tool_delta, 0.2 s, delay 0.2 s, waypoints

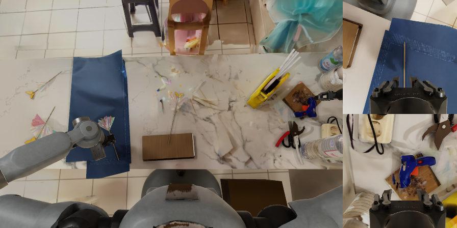R 649 957 317, -1 98 21, -100 -1 -3, 59. L -326 1013 120, 0 100 0, -93 0 -38, 25. Camera 1055, -4 97 25, 100 4 0

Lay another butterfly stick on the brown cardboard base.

R500499508500500500501 L499500500500500500499
